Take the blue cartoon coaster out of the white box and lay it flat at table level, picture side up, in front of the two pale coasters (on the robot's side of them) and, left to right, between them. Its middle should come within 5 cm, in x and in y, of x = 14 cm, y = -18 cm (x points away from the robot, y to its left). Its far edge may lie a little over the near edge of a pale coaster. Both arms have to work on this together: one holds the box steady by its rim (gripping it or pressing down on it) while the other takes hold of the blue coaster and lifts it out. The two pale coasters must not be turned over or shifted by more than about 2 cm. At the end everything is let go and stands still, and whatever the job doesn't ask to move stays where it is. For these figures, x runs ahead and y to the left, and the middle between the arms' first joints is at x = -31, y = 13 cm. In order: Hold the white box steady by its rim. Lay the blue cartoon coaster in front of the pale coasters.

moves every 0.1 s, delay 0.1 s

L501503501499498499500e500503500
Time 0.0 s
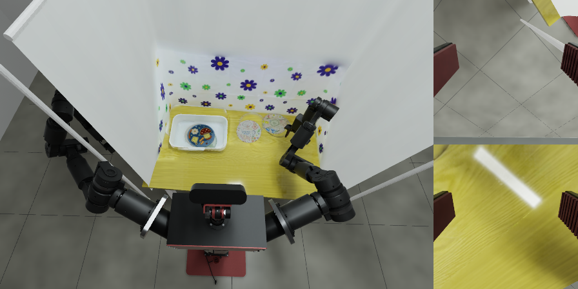C563 R614790405501600499571499430088e592761360 L369741371499600498570499428088e327714354

L505509504497492497500e502510499
L509520506493484493500e502520496
L511532507488477491500e503531491
L509544506484469490500e503539484
L505555503481463491500e503545475
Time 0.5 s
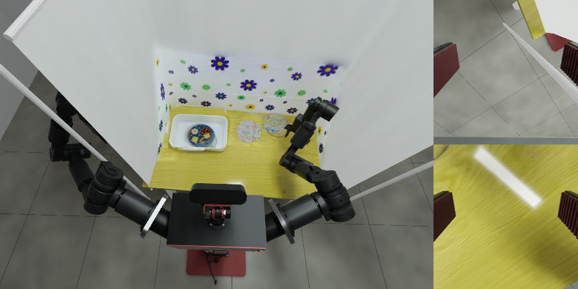C563 R614790405501600499571499430087e592761360 L373753374514598485588481456087e328725348

L497566496478458494500e503548465
L488576487475455497500e503547455
L479583474473454500500e503544446
L471585460471455504500e504537440
L466582446472457507500e504529438
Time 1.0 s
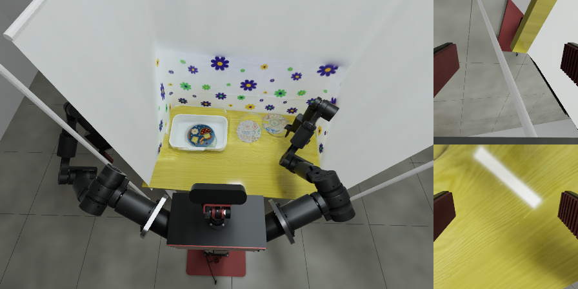C563 R614790405501600499571499430087e592761360 L365791368537587467588479542087e329745327

L465573438474462508500e505522439
L468559436477469508500e506514447
L476543445482477507500e505508459
L486525464488486505500e504504475
L495510484495495502500e502502491
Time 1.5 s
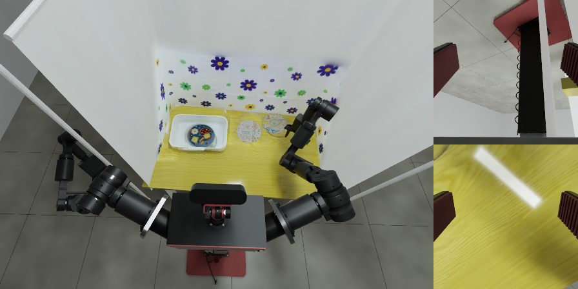C563 R614790405501600499571499430087e592761360 L349818342544580459556512582087e330753304

L500502496
hold
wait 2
L503508492497499501500e503503497
L508528468491497504500e509508483
L516552433483496508500e518513465
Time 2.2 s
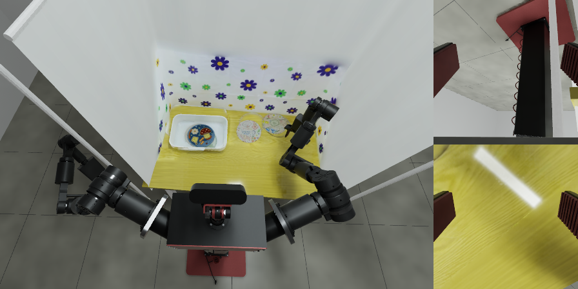C563 R614790405501600499571499430087e592761360 L350821338544579457554515583087e332754299

L527568397477496511500e527514447
L540570367474496512500e537512432
L555560348474497512500e546505423
L539531405485499506500e530501452
L548520405488500504500e535495452
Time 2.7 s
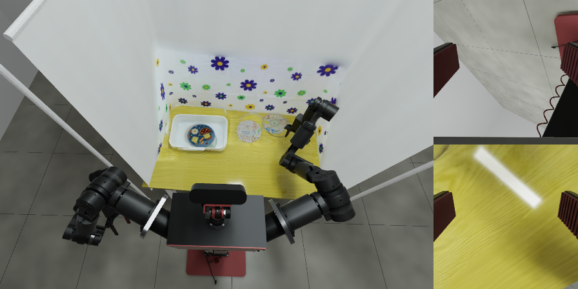C563 R614790405501600499571499430087e592761360 L365852282533565432541556572087e346759272

L568520382486499507500e549488439
L556508412489499502500e536490457
L557500429493499501500e536487464
L568498425493499503500e544482460
L576491428493498500500e545481463
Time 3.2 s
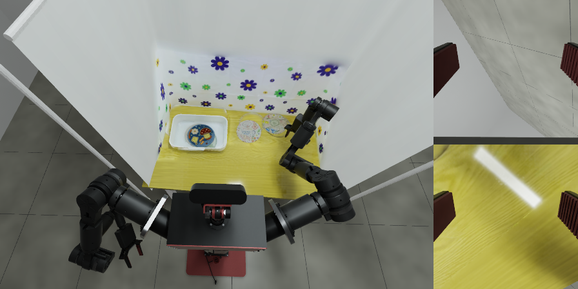C563 R614790405501600499571499430087e592761360 L395858233528554421534572561087e364754250

L549493460497498500500e528487478
L522496484e513494491
L504499496
hold
hold
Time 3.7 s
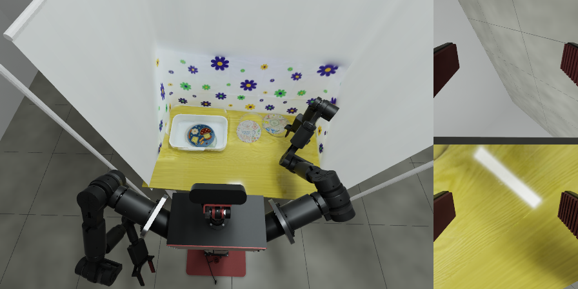C563 R614790405501600499571499430087e592761360 L408856223530552420533573560087e374751242

hold
L503500504500501499500e500503502
L511501516502503496500e501510508
L523502533504506492500e502519516
L534501548506510490500e505528525
L541499561509513487500e507535534
L546494569511517485500e510538543
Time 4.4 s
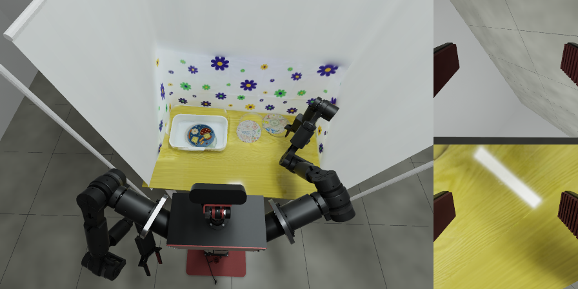C563 R614790405501600499571499430087e592761360 L420856241526555420550563560087e377760252

L549487574512520485500e514541552
L548480578514523485500e519540560
L545474578516526486500e524536566
L540469577518528487500e528531571
L535465575520530489500e531524574
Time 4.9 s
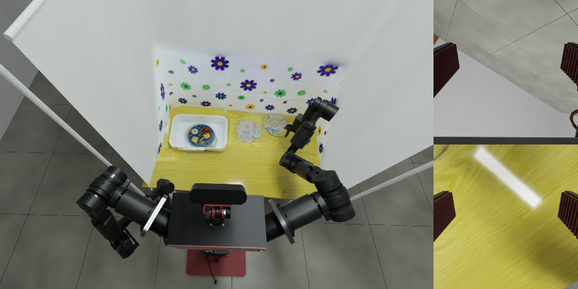C563 R614790405501600499571499430087e592761360 L444845278509568427585533542087e387777281

L529463573522530491500e534516575
L522461570523529494500e536507573
L517460568524527496500e537500570
L513460565524526497500e537493565
L510460560524523499500e536488558
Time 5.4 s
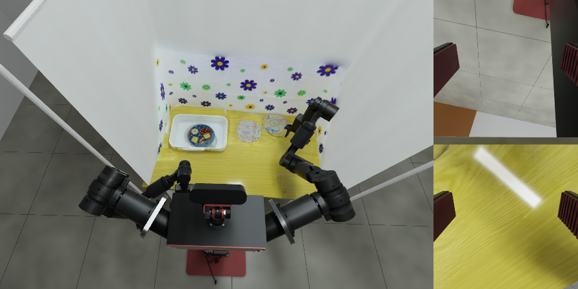C563 R614790405501600499571499430087e592761360 L454827308489589456599516507087e403782312

L508462555523520500500e533484551
L507465548520517501500e529483543
L505470539517513501500e524484533
L504477528513510501500e517487523
L503486517508506500500e510492513
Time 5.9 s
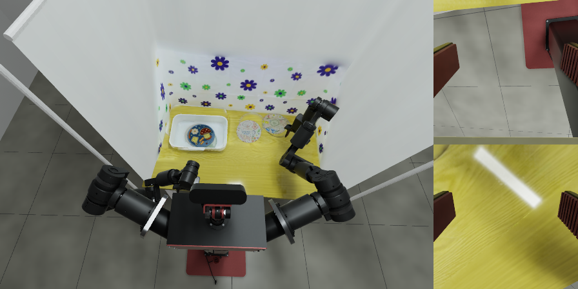C563 R614790405501600499571499430087e592761360 L458809333481598496597518482087e417775334

L502494507503502500500e504497505
L500498502
L500500500
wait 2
L501499505501497500500e500499501
L503496518503490498500e501498505
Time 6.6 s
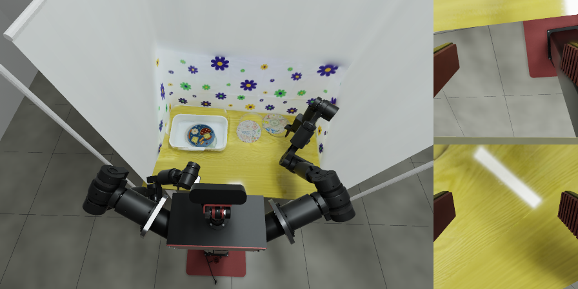C563 R614790405501600499571499430087e592761360 L459807335481598499596519481087e420773337

L506493535505480497500e501496510
L506489552507471496500e503493515
L503485564509464495500e504491518
L499481571509458494500e505489521
L493479574508455493500e506488522
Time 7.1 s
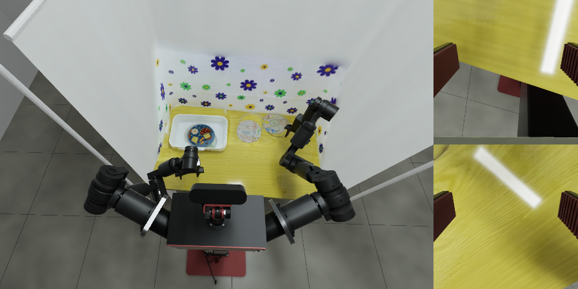C563 R614790405501600499571499430087e592761360 L461801362488599503592510537087e422770343

L486478573506454493500e506487522
L481479567504454494500e507486522
L478481559503456494500e508485520
L477484549501460494500e508486518
L479488539499465495500e507487516
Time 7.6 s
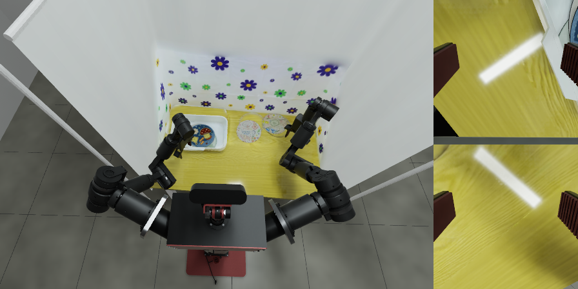C563 R614790405501600499571499430087e592761360 L452791395496600503537498593087e425764353

L482491529498471496500e506489513
L486494519498479497500e505492509
L492496511499488499500e503495505
L497499504500496500500e501498502
hold
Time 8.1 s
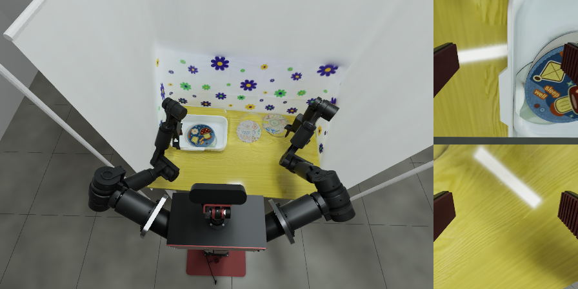C563 R614790405501600499571499430087e592761360 L446789403500600500505500600087e427761357

hold
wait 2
L504519501e495509491
L510557500e486526473
L509567495e483530467
L503539493e491516480
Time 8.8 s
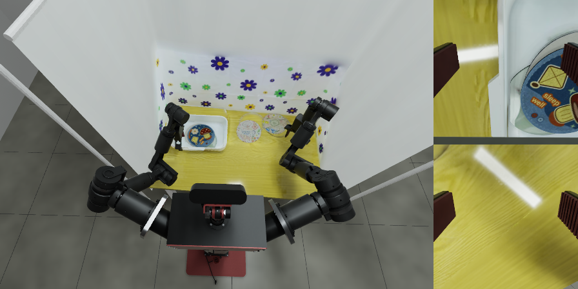C563 R614790405501600499571499430087e592761360 L447802405500600501504499600087e424765353

L500510497
hold
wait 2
L500500500500500500460
L500500500500500500460
L500500500500500500460
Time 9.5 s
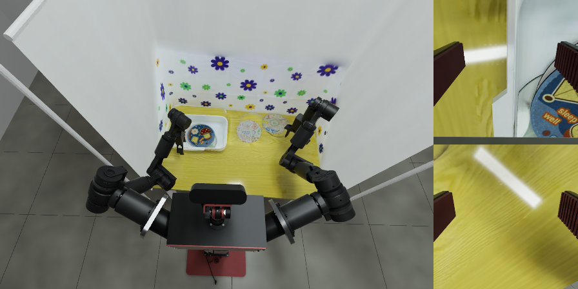C563 R614790405501600499571499430087e592761360 L448808403499600500504500600059e422769348

L500500500500500500460
L500500500500500500461
L500500500500500500474
L500500500500500500492
hold
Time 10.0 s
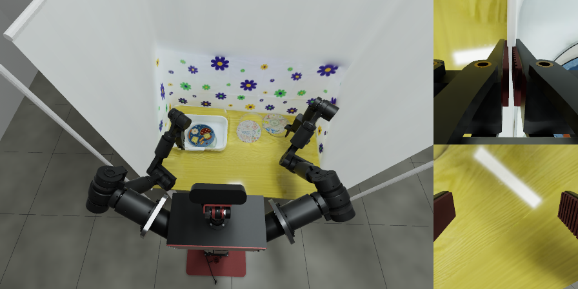C563 R614790405501600499571499430087e592761360 L448808403499600500504500600003e422769348

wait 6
R493499502501498501463
R487498503501497501463
R473496506503493502471
R460494509504490503490e471494495
R444492512506486505506e462492493
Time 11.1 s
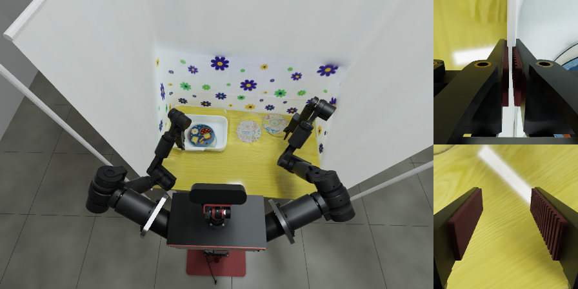C563 R606789407499600501576502435045e587760359 L448808403499600500504500600003e422769348

R433490514507483506500
R425488516508481507500
R422488517508480507500
R420489517507480506500
R420491517507480506500e483492495
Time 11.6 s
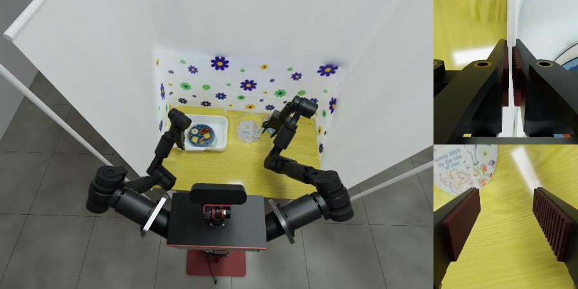C563 R572784416487598513591517462049e570755356 L448808403499600500504500600003e422769348

R421494519505480505500e492492501
R426498520503479503500
R427500521502480502500
R426502521501480502500
R427505520500481501500e496472519
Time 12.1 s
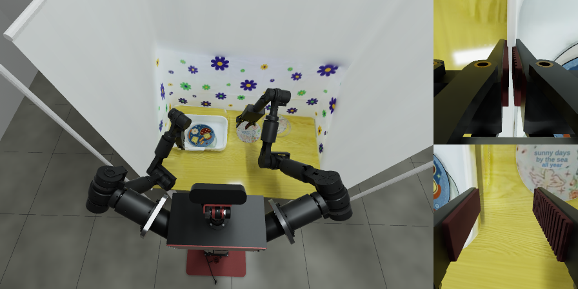C563 R534782428476596513597525497049e562747357 L448808403499600500504500600003e422769348

R430508520499482501500e499467523
R442515517500485500500
R447519513500488500500
R457525507500492500500
R466527504500495500500e498482508
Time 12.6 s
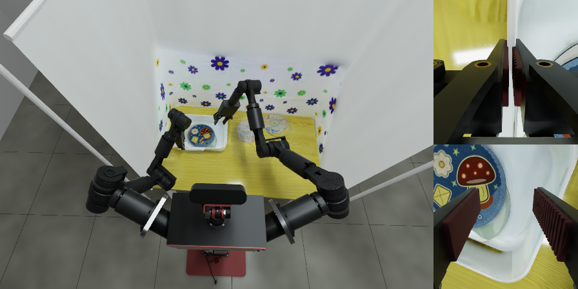C563 R502790438472596505594527523049e558732364 L448808403499600500504500600003e422769348

R475526502500497500500e502486507
R482523501500497499500
R488515501
R492510500
R496504500
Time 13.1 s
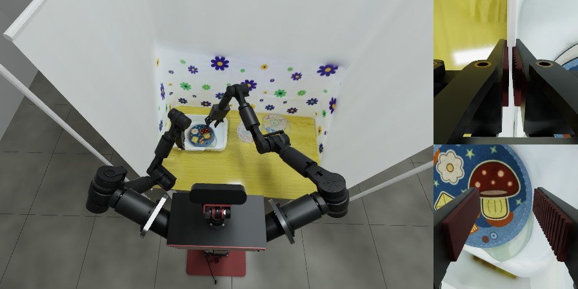C563 R491801439472596504592526528049e557726366 L448808403499600500504500600003e422769348

hold
hold
hold
R501508500
R502516500499499501500
R503523500
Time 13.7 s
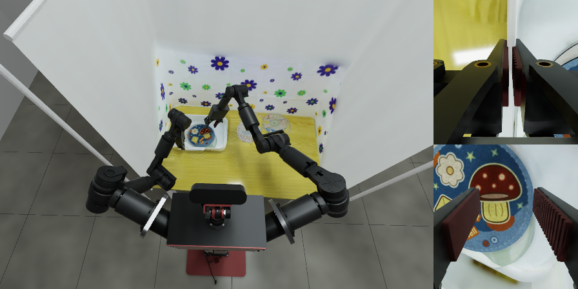C563 R490803439472596504592526529049e557726366 L448808403499600500504500600003e422769348

R504527500500499500500
R503523499
R501518499
R500513499e506500504
R500510499e506499504
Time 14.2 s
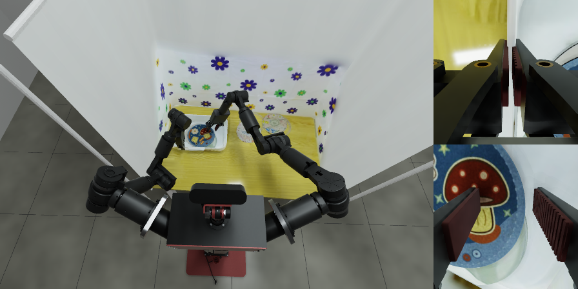C563 R491813439471596503592527530049e558729366 L448808403499600500504500600003e422769348

R502506501
R501502500
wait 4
R499501499
R499501499
R499501498
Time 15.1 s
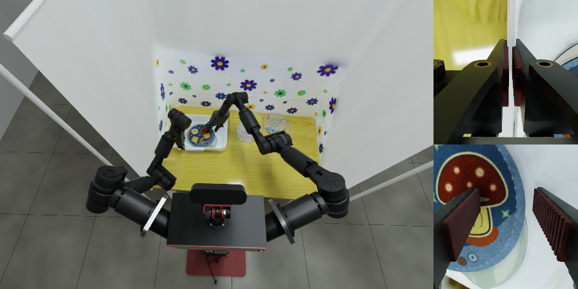C563 R492816439471596503592526530049e560729367 L448808403499600500504500600003e422769348

R500502498
R500502500
R500502499
R500502500
R499502500e505497504
R499503500e505497505
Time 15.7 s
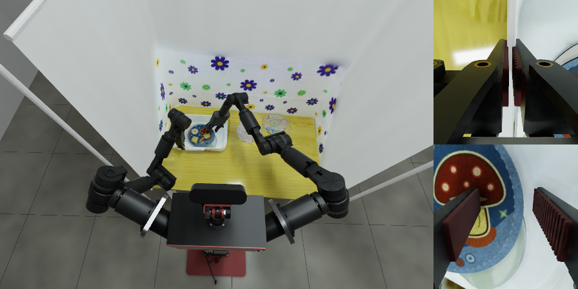C563 R491816439471596503592527530049e560730367 L448808403499600500504500600003e422769348

R501503500
R500500500
R500500500
hold
hold
R500501500500500500467
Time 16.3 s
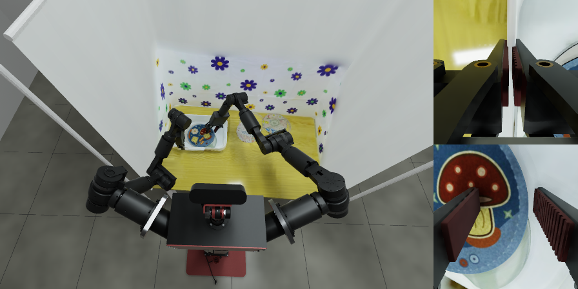C563 R491816439471596503592527529050e561729368 L448808403499600500504500600003e422769348

R500500500500500500467
R501500501500500500475
R500502498500500500486
R501500498500500500486
R501501499500500500487
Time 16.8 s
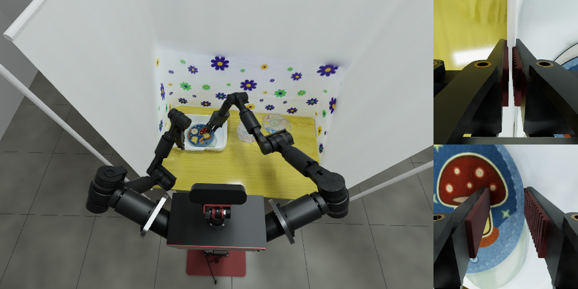C563 R491816439470595504592527529031e562730368 L448808403499600500504500600003e422769348

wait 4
R501500500
R501499500
R502498500499500500490
R502496500498499501490
R502495500498499502490
R503494500498500502473
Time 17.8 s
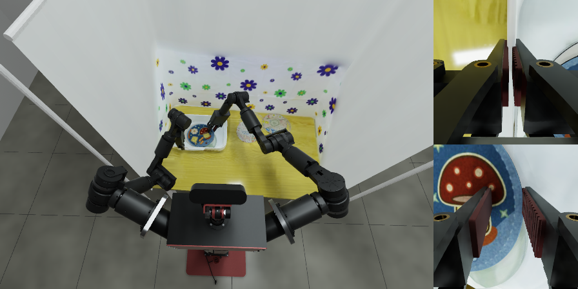C563 R491814439469595502591529529025e562729368 L448808403499600500504500600003e422769348

R503492501498500503476
R501490501498499504478
R500488500497499505480
R500485500496500506482
R498481500495500508484
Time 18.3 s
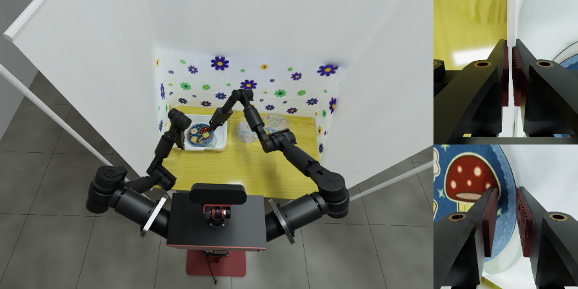C563 R492810439463593498589536529015e565729370 L448808403499600500504500600003e422769348

R497478500495499510486
R496473499494500512488
R495470499493500513490
R501462502492501516492
R506455503490502519493
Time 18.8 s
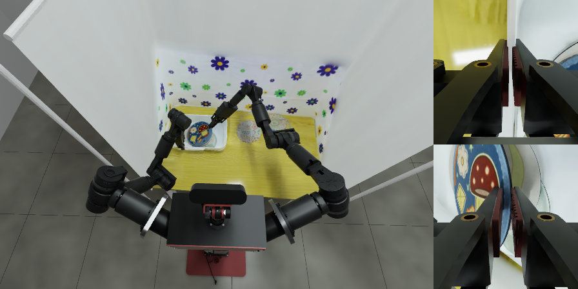C563 R490797438445583488579556526007e569728373 L448808403499600500504500600003e422769348

R507463504492502516494
R506474504495502511494
R503487502498501506494
R501496501
hold
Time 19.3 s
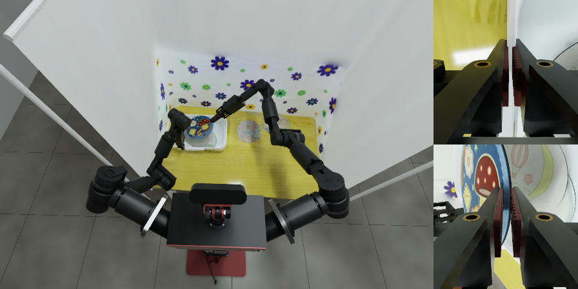C563 R493784439429568482566573518006e575730375 L448808403499600500504500600003e422769348

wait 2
R498499500500503500494
R497499499499506500494
R494498498500511502494
R492497498500516503494
R490497496500521503494
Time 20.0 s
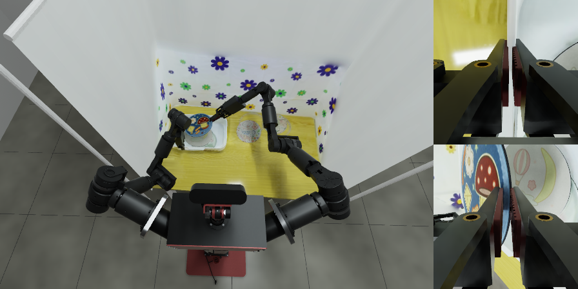C563 R492783439427567491567574509006e573738369 L448808403499600500504500600003e422769348

R489496496500524503494
R493496494501525503494
R498496493501525503494e496540449
R506498492501525502494e504538449
R514500490502525501494
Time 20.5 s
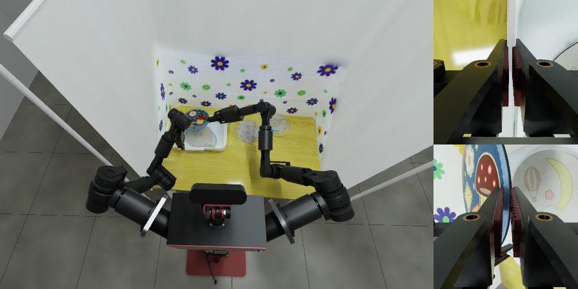C563 R489781437427563524560577478006e566760345 L448808403499600500504500600003e422769348

R520501489501525500494
R522501489500525500494e516525459
R527501490501525499494e525524466
R531502490502525498494
R534503490502525498494
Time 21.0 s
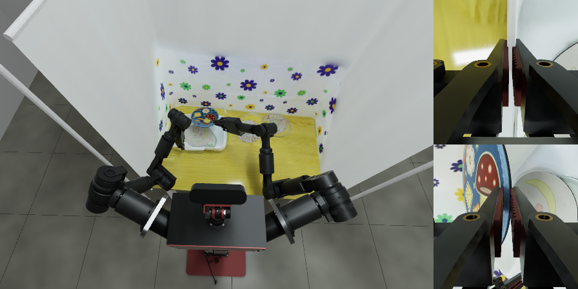C563 R501781432446563556542577453006e573772327 L448808403499600500504500600003e422769348

R535502490501524499494e655470627
R550509490502526495494e647427654
R569518489502532493494e603406636
R588525488501538493495e559417597
R598525488502542493495e524444556
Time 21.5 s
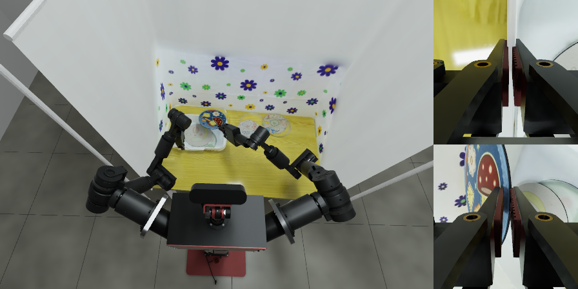C563 R509782423466565568521575438006e604766352 L448808403499600500504500600003e422769348

R592522482503540494495e498478519
R564518472502529495495
R547521464500525499495
R546524460499525499495e480547443
R545527459500525499495
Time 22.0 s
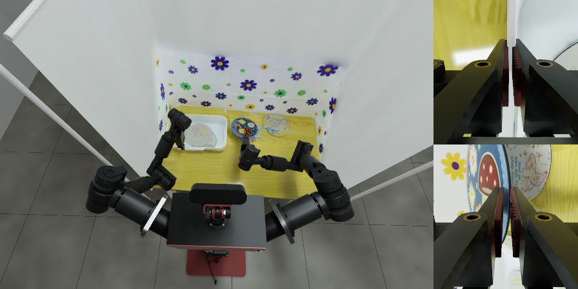C563 R545793410515564575487577437006e605762355 L448808403499600500504500600003e422769348

R542528461502524500495
R539529465503521499495e490536422
R538529467503520498495
R530527473502516498495
R521523480502511498495e486510428
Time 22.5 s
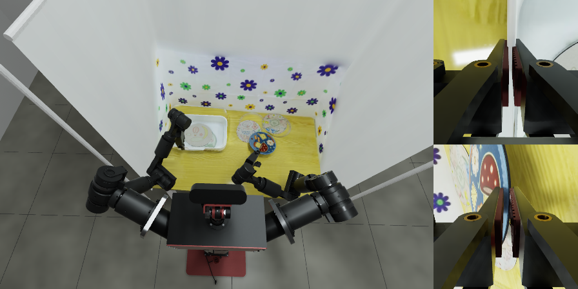C563 R565806393544560567466580450005e597779320 L448808403499600500504500600003e422769348

R511520488501506499495
R505518493
R502513497e493498474
R502512498
R501508499
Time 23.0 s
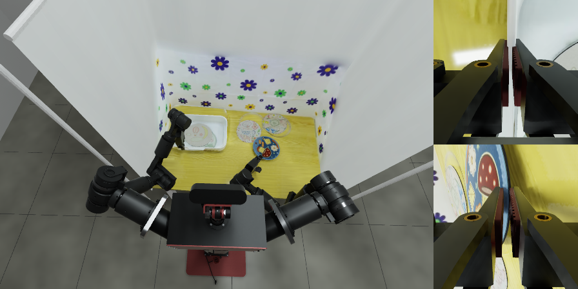C563 R569814390550558565464582455005e592781296 L448808403499600500504500600003e422769348

R501506498
R501503499
R501502499
hold
hold
